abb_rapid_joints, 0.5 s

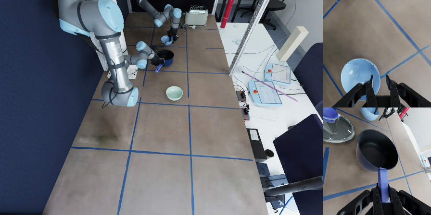R joints 10 -59 98 -64 66 -4, 356 -6 67, 52 28 -81, 85 -18 49, 28. L joints -45 -103 -101 -93 -123 -103, 434 413 55, -13 10 -99, 77 -62 -16, 44. Camera 427 -1131 987, -4 58 -82, 100 6 -1
T_ROB_R: MoveAbsJ [9.7,-58.6,98.2,-63.8,65.9,-4.4], vmax, fine, tool0;
T_ROB_R: g_MoveTo 27.6;
T_ROB_L: MoveAbsJ [-45.1,-102.8,-101.2,-93.3,-122.7,-103.0], vmax, fine, tool0;
T_ROB_L: g_MoveTo 43.9;

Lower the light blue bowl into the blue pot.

T_ROB_R: g_MoveTo 0.0;
T_ROB_L: MoveAbsJ [-45.4,-102.5,-102.5,-92.0,-122.8,-102.5], vmax, fine, tool0;
T_ROB_L: g_MoveTo 0.3;
